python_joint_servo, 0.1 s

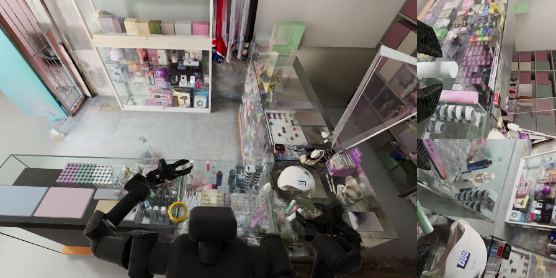R joints 23 -23 -71 -153 5 74 95, 267 -444 177, 76 29 -59, 37 -93 3, 95. L joints -24 59 -36 -102 53 5 -26, 546 137 81, 56 -80 -20, -82 -57 -1, 39. Camera -108 -3 1114, 64 3 -77, 4 -100 0
right.servo_j([0.407, -0.409, -1.242, -2.664, 0.084, 1.292, 1.658])
right.gripper.move(0.095)
left.servo_j([-0.427, 1.036, -0.628, -1.779, 0.929, 0.086, -0.458])
left.gripper.move(0.039)

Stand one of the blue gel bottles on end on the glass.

left.servo_j([-0.403, 1.167, -0.568, -1.884, 1.040, 0.106, -0.445])
left.gripper.move(0.040)
